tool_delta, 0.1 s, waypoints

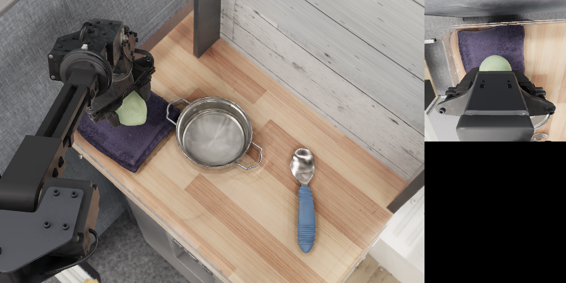R -108 701 332, 1 100 1, 70 -1 71, 43. Camera 763, 0 93 37, 100 0 0

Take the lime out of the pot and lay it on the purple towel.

R501499513501499499494
